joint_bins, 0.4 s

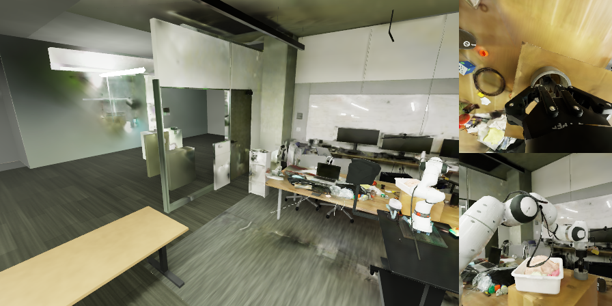R joints -14 36 -5 -82 6 117 -119, 686 -213 284, 0 0 -100, -99 -14 0, 23. Camera -2624 679 1383, 83 50 -26, 52 -86 0

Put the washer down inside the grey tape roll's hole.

128 128 128 127 128 129 128 111
